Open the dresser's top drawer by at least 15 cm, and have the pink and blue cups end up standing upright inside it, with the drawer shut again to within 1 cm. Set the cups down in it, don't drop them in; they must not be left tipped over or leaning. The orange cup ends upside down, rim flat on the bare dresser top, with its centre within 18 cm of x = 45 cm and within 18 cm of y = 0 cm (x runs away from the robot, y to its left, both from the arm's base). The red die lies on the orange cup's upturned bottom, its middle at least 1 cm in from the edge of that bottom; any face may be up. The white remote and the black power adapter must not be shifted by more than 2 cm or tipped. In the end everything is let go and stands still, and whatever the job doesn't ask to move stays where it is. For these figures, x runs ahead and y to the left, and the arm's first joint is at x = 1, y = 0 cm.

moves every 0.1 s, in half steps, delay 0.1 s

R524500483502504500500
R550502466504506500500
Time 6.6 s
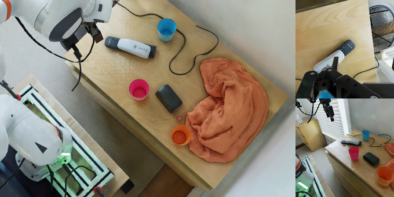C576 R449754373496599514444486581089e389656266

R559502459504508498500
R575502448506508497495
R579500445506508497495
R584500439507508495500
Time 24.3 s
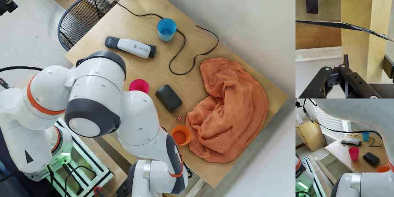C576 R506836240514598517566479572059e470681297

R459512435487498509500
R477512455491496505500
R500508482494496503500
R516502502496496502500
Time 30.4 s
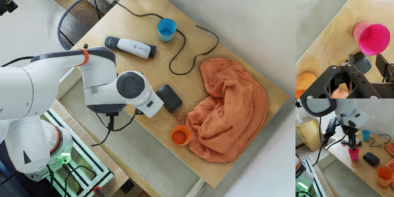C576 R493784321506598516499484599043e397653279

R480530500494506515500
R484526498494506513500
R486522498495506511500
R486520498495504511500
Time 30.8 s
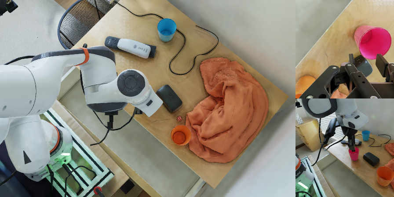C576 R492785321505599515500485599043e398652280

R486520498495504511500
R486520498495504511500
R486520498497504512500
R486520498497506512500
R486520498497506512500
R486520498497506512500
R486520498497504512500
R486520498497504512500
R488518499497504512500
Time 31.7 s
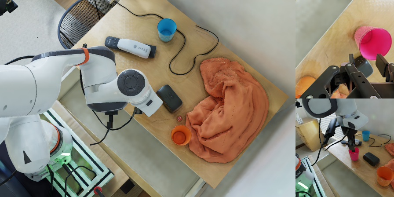C576 R492786321505599515500485599043e398652280

R490514501497504510500
R490512501497504510500
R492510501497504510500
R492510501497502510500
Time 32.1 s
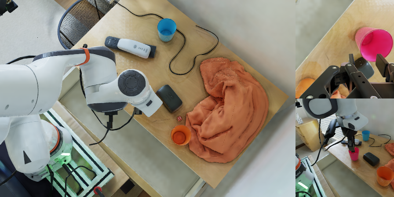C576 R491787321504599514501486599043e399652281

R492510501497502510500
R492510501497502510500
R492510501497502510500
R492510501497502510500
R492510501497502510500
R494510501497502508500
R496506502497502506500
hold
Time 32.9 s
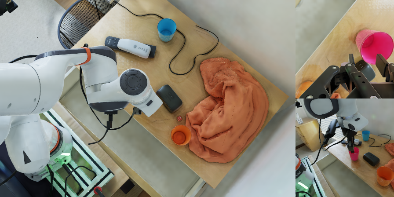C576 R490788321501599513502487599043e400652281

hold
hold
hold
hold
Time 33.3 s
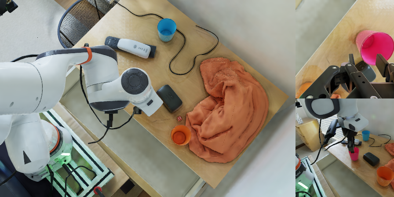C576 R490788321500599513502487599043e401652282

hold
R500522504
R499546508
R501564512
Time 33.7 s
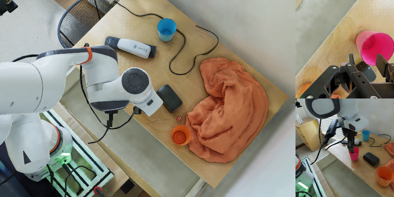C576 R490789321500599512502488599043e402652282

R502574516
R502572516
R502564514
R505544511504498496460
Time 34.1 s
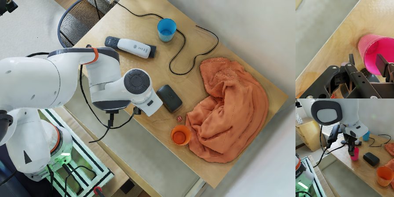C576 R489797322498599511504489599043e411652285

R505524509505498495460
R507510507505498495461
R509504505503498492471
R509502505503498492480
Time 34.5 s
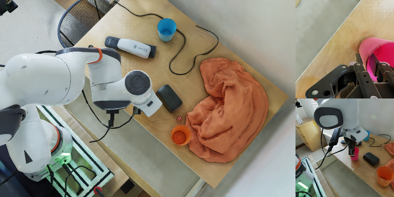C576 R489801322498599511504489599015e416652288

R507502505503498494490
R505502505503498494495
R506504503503498494495
R504504502503498494495
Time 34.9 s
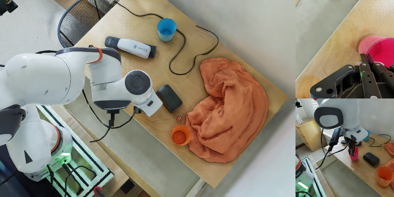C576 R489801323498599512504489599005e416652288

R504504502503498494495
R504504502503498494495
R504504502503498494495
R504504502503498494495
R502478502
R500454500
R498434498
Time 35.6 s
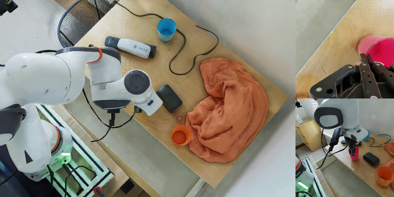C576 R490801323500599512503488599005e415652287

R496420496
R493432493
R493450489
R491470487
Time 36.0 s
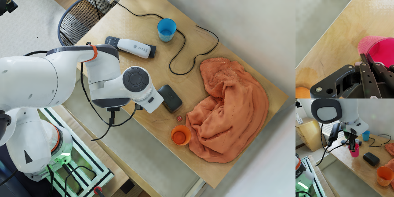C576 R491793325501599514501486599005e408652285

R489484487
R490490485
R491492489
R493492491
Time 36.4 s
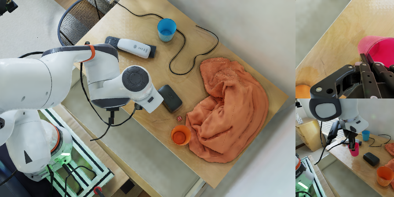C576 R491791324501599514501486599005e406652283

R493492491
R493492491
R493492491
R493492491
R495492493
R496494496
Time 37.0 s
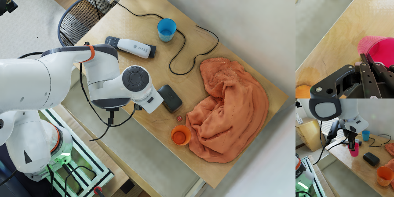C576 R491791323500599513502487599005e405652283

R496496498
hold
hold
hold
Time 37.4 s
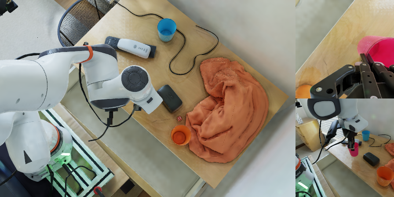C576 R490790323500599513503487599005e404652283

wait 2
R501506472500494500496
R503508442502488502496
R504510432502486502496
R504508418502482502496
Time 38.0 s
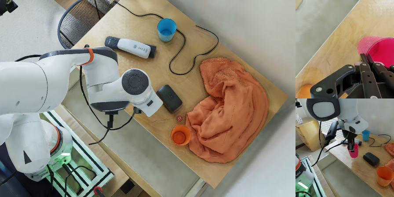C576 R490791319500599512501488599005e404652282

R504508414502480500496
R503508408502476500496
R502506430502480500496
R503506428502480500496
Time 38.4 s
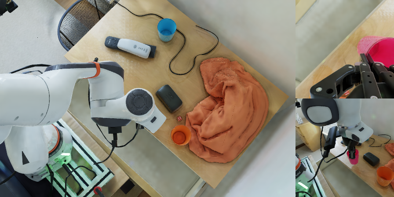C576 R491792306497599512493488599005e404652280

R503506426502480500496
R502508414502478502496
R503506428502482502496
R505512426504480502496
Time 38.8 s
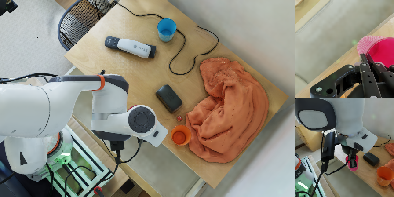C576 R490793294496599512486487598005e404652279

R509518423502480500496
R512526413502478502496
R513524427500482502496
R515546437500484502496
